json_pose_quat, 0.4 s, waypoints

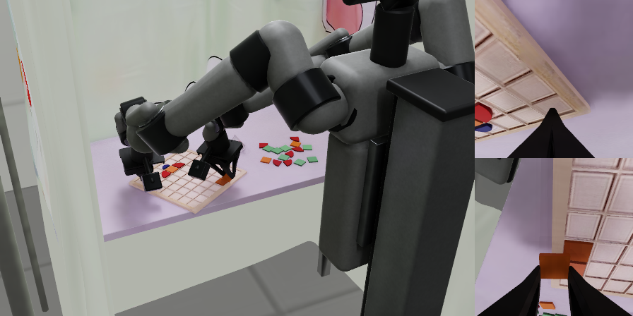R 420 82 39, 2 -28 -96, 88 46 -12, 24. L 539 274 18, 36 -3 -93, 9 100 0, 0. Camera -724 656 867, 76 -40 -52, -46 -89 0
{"right": {"position": [0.420, 0.082, 0.039], "rotation": [0.082, 0.505, 0.851, -0.119], "gripper": 0.024}, "left": {"position": [0.539, 0.274, 0.018], "rotation": [0.182, 0.043, 0.982, -0.008], "gripper": 0.000}}

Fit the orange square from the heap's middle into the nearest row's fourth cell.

{"right": {"position": [0.418, 0.106, 0.039], "rotation": [0.091, 0.515, 0.844, -0.119], "gripper": 0.019}, "left": {"position": [0.537, 0.276, 0.016], "rotation": [0.176, 0.043, 0.983, -0.008]}}
